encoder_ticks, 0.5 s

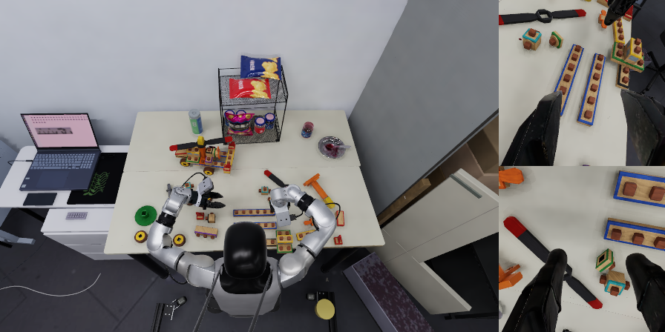R joints -92 -60 76 1 -9 -51 85, 281 -140 134, 14 -16 -98, -14 97 -18, 43. L joints -52 67 -24 0 -56 49 -67, 290 99 186, 8 -88 -47, -92 -25 31, 45. Camera -157 8 1169, 53 -2 -85, -1 -100 2
1006,1367,2915,2065,1945,1464,3018,43,1452,2815,1775,2044,1408,2603,1286,45

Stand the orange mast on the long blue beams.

956,1469,2936,2347,1646,1226,2856,43,1449,2817,1779,2045,1411,2604,1284,45
